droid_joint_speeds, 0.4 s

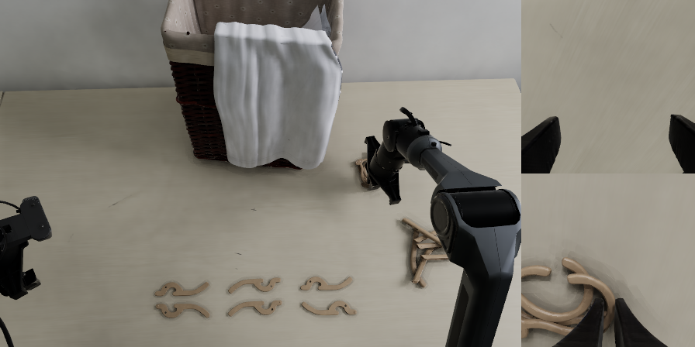R joints 5 128 -88 -2 54 82, 428 -271 17, 0 0 -100, -98 -21 0, 7. L joints 30 84 -48 1 58 88, 205 427 124, 2 2 -100, -84 -54 -2, 79. Camera -2 3 855, 48 -1 -88, 0 -100 1

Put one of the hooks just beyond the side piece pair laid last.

[0.00, -0.17, -0.09, 0.00, 0.25, -0.01, 1.00, 0.00, 0.00, 0.00, 0.00, 0.00, 0.00, 0.20]
